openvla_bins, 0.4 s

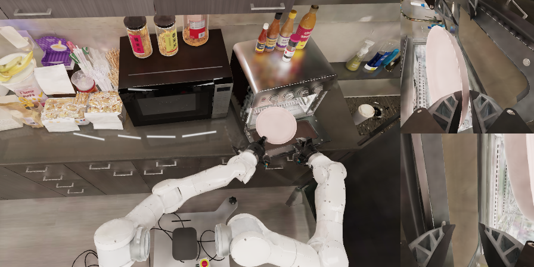R 467 40 1170, -16 -45 88, -10 -88 -47, 31. L 309 26 1137, 58 -45 68, -26 69 68, 6. Camera 1143, 1 -46 -89

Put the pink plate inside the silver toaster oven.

128 128 128 128 128 128 107 128 120 133 128 128 128 0
